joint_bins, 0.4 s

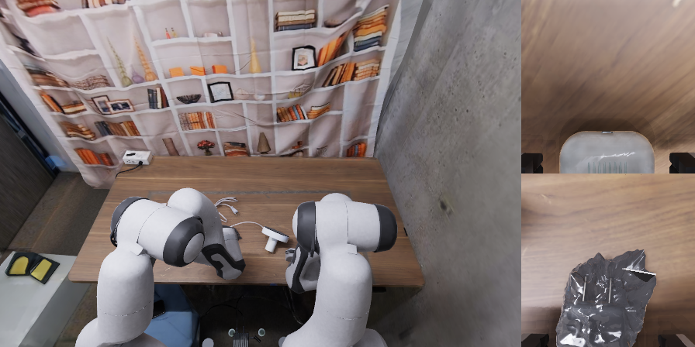R joints 3 23 -10 -160 -16 193 63, 378 -276 33, 17 -2 -99, -14 -99 0, 68. L joints -23 27 -6 -136 -134 168 24, 398 57 28, 28 -37 -89, 80 61 0, 78. Camera -130 -68 1141, 67 0 -74, 0 -100 0

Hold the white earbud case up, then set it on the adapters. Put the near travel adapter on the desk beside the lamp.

129 129 128 128 128 128 128 227 127 128 129 128 127 128 129 255
